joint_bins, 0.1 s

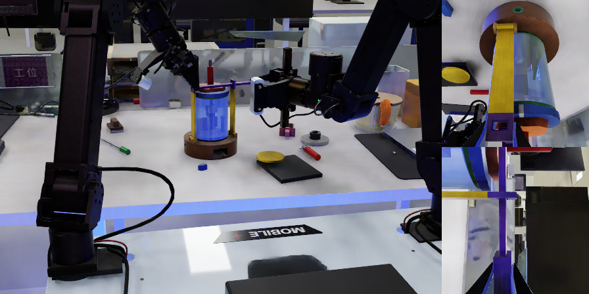R joints 25 100 35 68 -7 -91, 414 -89 153, 85 53 0, 0 0 100, 13. L joints -24 112 109 -66 23 -126, 391 62 162, 9 -50 -86, 99 17 1, 20. Camera -726 238 437, 92 -19 -35, -20 -98 1

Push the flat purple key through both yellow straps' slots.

128 128 128 128 128 128 0 128 128 128 128 128 128 51
